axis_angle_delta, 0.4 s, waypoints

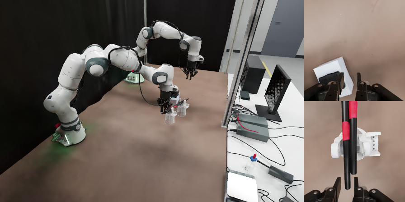R 534 -154 131, -2 -15 -99, 91 -41 5, 27. L 633 265 248, -6 5 -100, 95 -32 -8, 27. Camera 838 -1166 854, -31 80 -52, 93 37 0

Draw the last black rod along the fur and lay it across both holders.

right position: 0.4 1.3 10.5; rotation: 0.96 -0.27 0.05 4.4; gripper: 2.7
left rotation: 0.25 0.22 -0.94 0.1; gripper: 2.7
